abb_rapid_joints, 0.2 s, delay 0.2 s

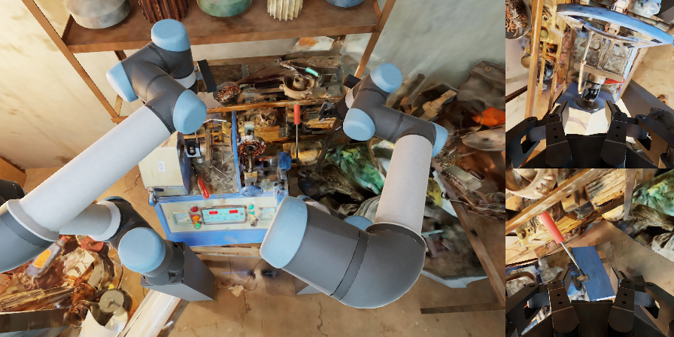R joints -211 -116 129 -109 -71 -8, 386 -292 248, 26 23 -94, -33 -89 -31, 52. L joints -226 -108 105 -88 -85 27, 365 162 350, 6 6 -100, -95 -29 -8, 48. Camera -200 -5 1027, 48 -1 -88, -6 -100 -1
T_ROB_R: MoveAbsJ [-211.4,-116.1,129.0,-109.0,-70.5,-8.2], vmax, fine, tool0;
T_ROB_R: g_MoveTo 51.9;
T_ROB_L: MoveAbsJ [-225.6,-108.0,105.4,-87.6,-85.0,27.5], vmax, fine, tool0;
T_ROB_L: g_MoveTo 47.7;

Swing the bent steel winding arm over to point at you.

T_ROB_R: MoveAbsJ [-212.7,-114.9,130.9,-111.5,-66.5,-13.0], vmax, fine, tool0;
T_ROB_R: g_MoveTo 52.0;
T_ROB_L: MoveAbsJ [-228.5,-106.3,104.6,-89.3,-83.7,33.0], vmax, fine, tool0;
T_ROB_L: g_MoveTo 48.0;
